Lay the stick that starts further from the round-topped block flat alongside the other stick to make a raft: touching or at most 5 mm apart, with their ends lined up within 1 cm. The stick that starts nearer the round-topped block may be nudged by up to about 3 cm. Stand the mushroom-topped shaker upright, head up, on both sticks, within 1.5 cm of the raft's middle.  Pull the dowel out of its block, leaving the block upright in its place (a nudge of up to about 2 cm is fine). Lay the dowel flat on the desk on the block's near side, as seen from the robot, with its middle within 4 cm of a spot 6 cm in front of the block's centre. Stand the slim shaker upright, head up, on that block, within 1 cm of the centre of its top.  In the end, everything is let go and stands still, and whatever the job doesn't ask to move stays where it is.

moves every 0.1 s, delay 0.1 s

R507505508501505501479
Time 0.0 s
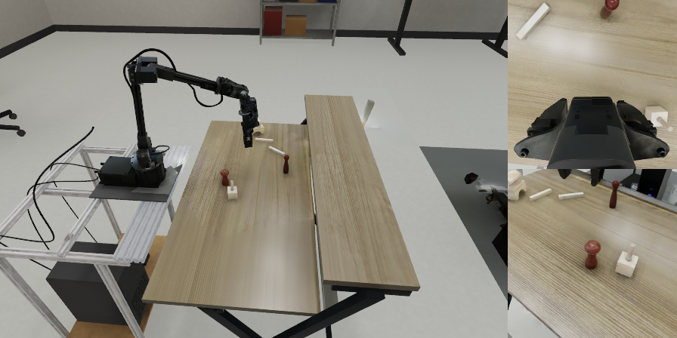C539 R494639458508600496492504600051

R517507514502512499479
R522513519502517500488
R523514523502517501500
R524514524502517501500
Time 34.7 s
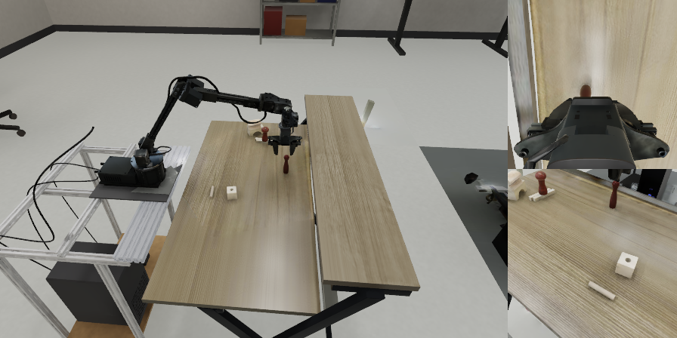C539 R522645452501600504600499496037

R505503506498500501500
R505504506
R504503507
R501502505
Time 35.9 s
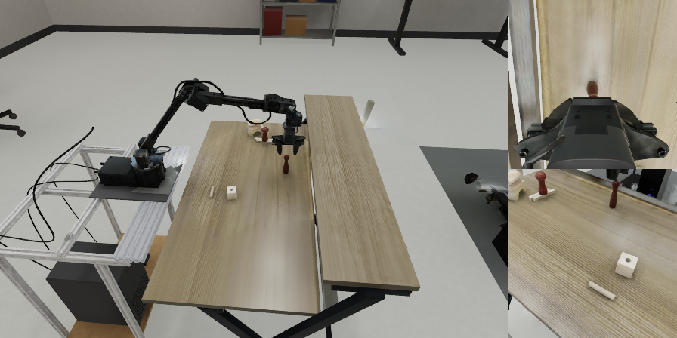C539 R525647454501600502600499496037

hold
R500510500
R500520500499500500500
R499523500
R498522499
R499512500500500500463
R500505500500500500463
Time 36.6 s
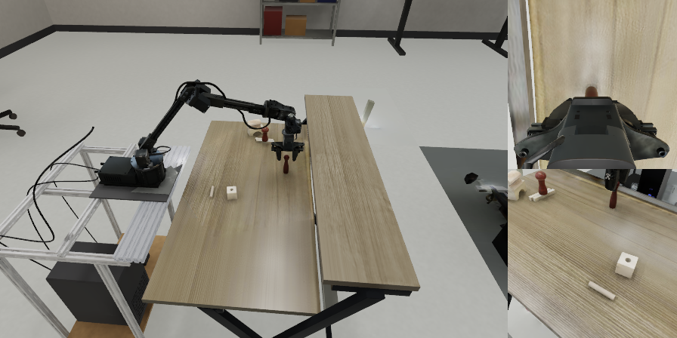C539 R525653454500600501600500496030

R500502500500500500476
R500502500500500500483
R500502500500500500483
R500502500500500500483
R501487500
R501473500500500499490
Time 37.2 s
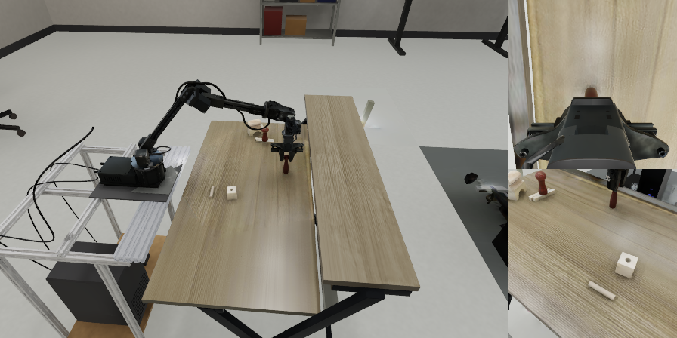C539 R524654454500600501600500496017

R501470501
R502471501
R501480501
R502488500
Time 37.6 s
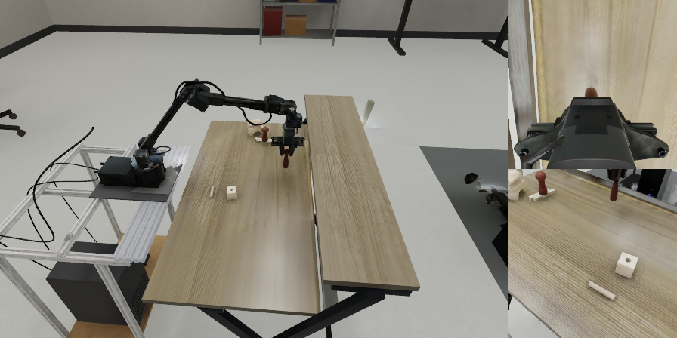C539 R524647454499600501600501496017

R501493500
R500494500
R500494500
R501493500
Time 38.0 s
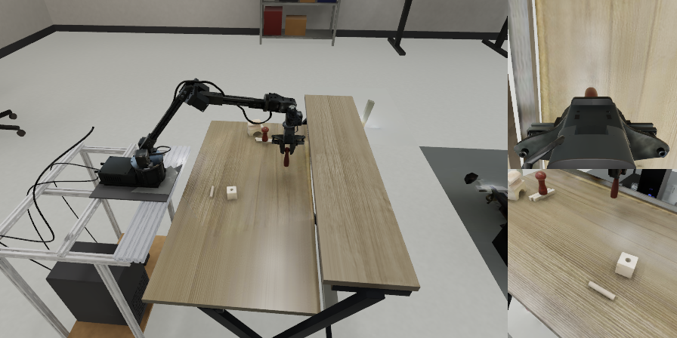C539 R524646454499600501600501496017

R501495500
R500497501
R500498501
hold
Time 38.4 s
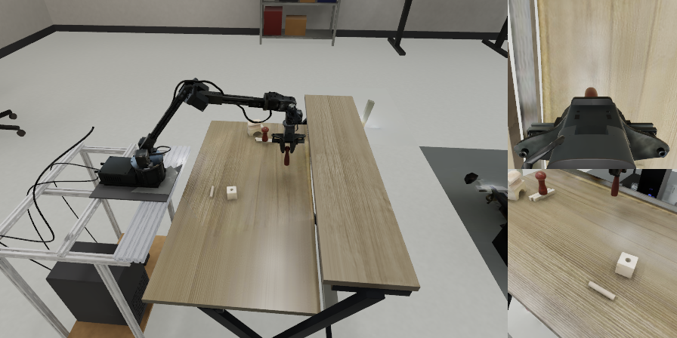C539 R525645454500600501600500496017

hold
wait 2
R492499492
R483500486
R474498479
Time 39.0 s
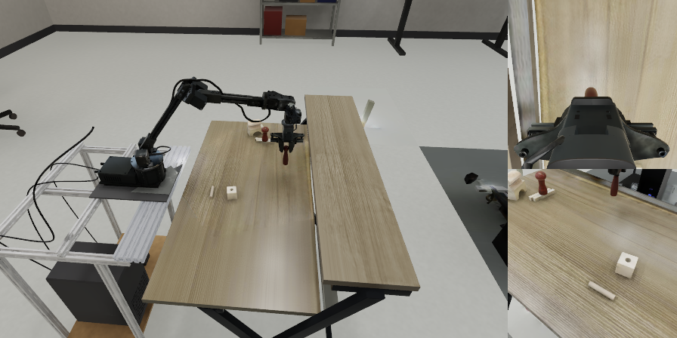C539 R522644454500600501600500496017

R471497475
R472496474
R472497473500503500490
R470498473
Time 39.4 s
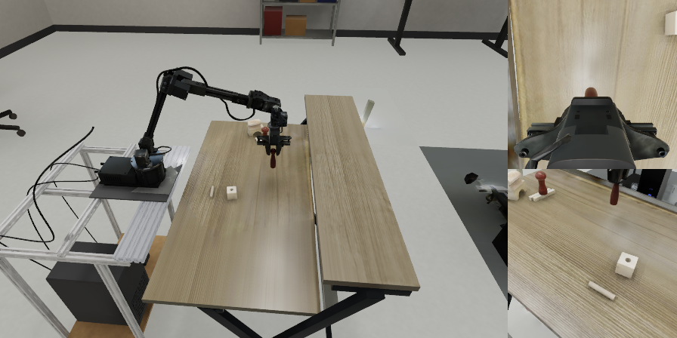C539 R512643448499600501600501498017

R471498476
R470497476
R469497476
R472497478
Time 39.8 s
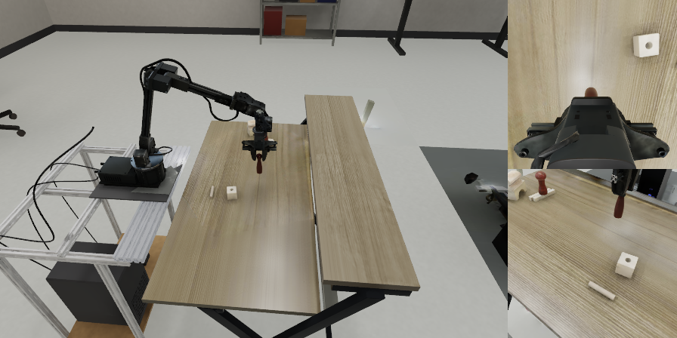C539 R499642439499600501600501497017

R472498477
R470499477
R471500478
R476501482
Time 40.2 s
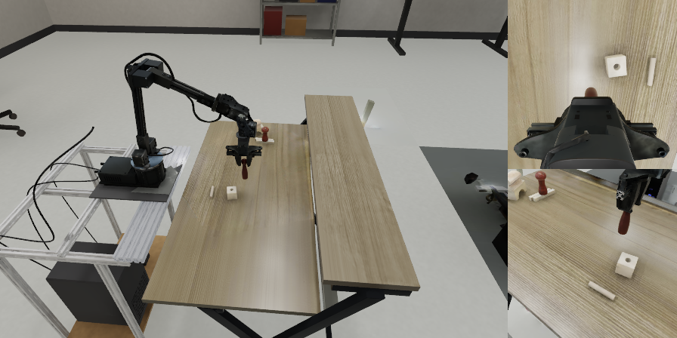C539 R488642431499600501600501497017

R480504484
R483504487
R487504490
R492506493
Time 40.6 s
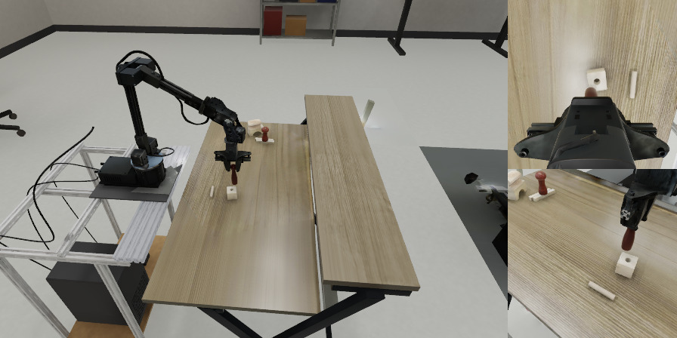C539 R482643427499600501600501497017

R496508495
R497509497
R496510497
R496510497
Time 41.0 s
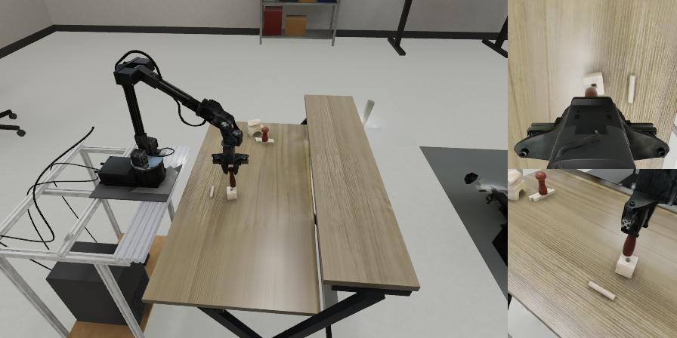C539 R482644426501600500600499497017

R496511497
R497508497
R498506497
R498505498
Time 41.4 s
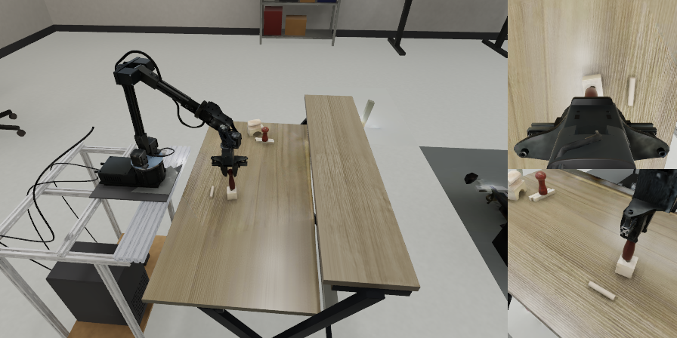C539 R481646426502600500600498497017

R498505498
R498505498
R498505498
R498504499
R499502500
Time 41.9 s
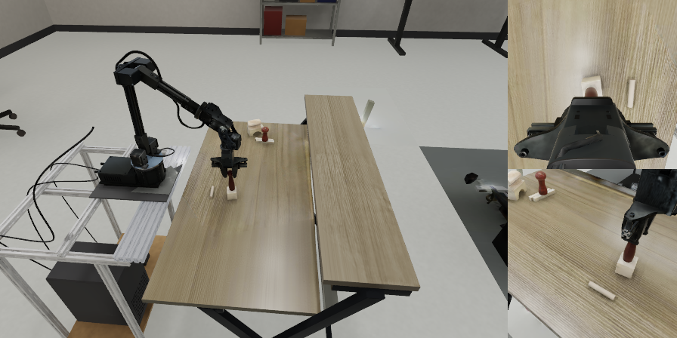C539 R481646425501600500600499496017

hold
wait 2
R500501500500500501514
R500501500500500501514
R500501500500500501512
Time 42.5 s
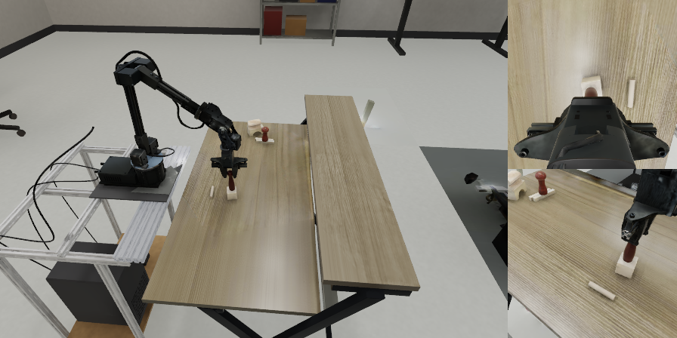C539 R481647425501600501600499496023

hold
hold
hold
hold
R501485500500500499516
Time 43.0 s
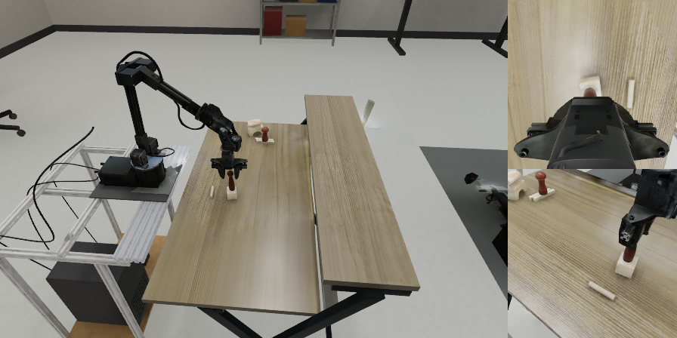C539 R481647425500600501600500496030

R502473500499500498516
R498467502499499498509
R495465504499499497500
R494477505
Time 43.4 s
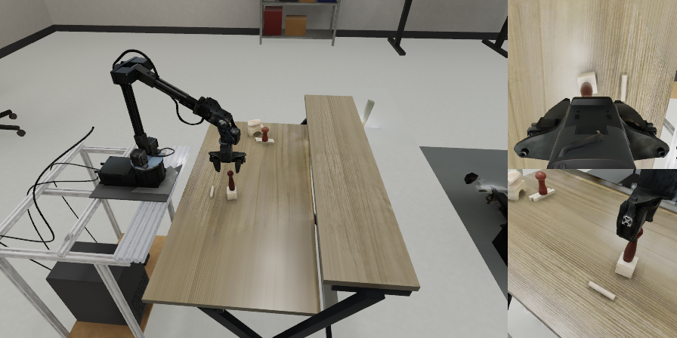C539 R479640426498600502600502496045

R495488505499499498500
R497494503
R499495502
R499497501
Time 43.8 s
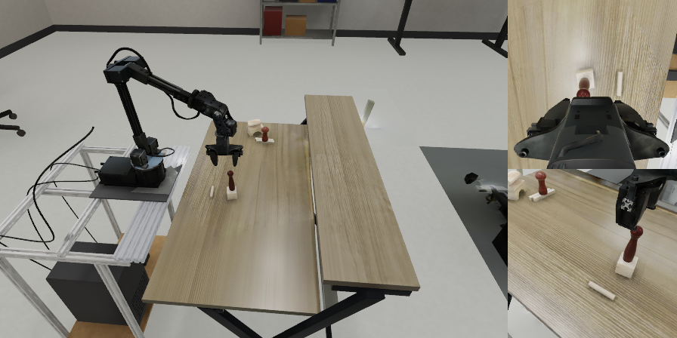C539 R478636426501600501600499496045

R499497501
R500497501
R500497501
hold
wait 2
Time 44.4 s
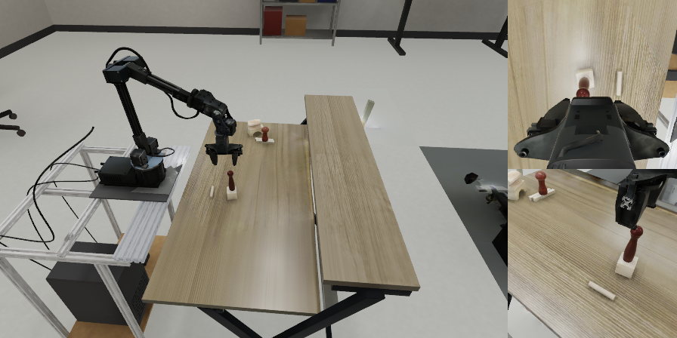C539 R478635426501600501600499496045

hold
hold
hold
hold
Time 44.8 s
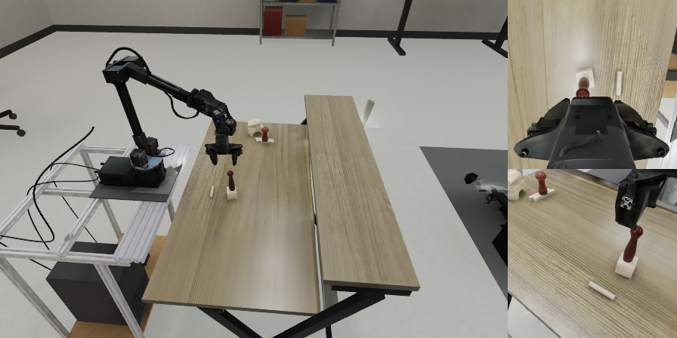C539 R478635426501600501600499496045

hold
hold
hold
hold
